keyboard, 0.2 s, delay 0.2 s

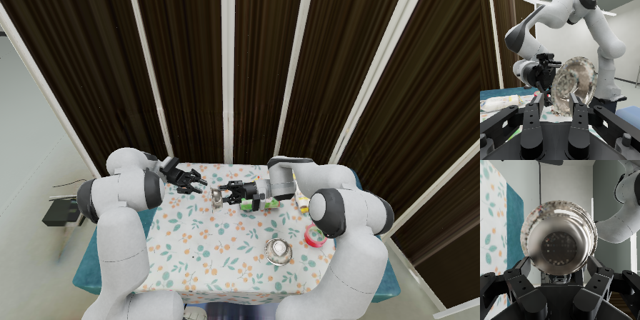R -61 870 612, -98 -1 -18, 1 -100 0, 81. L -146 867 653, 92 2 -39, -39 0 -92, 38. Camera 1113, 2 73 69, 100 -3 0

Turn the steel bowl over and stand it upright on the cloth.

R> x12 L> d10 r1 s4
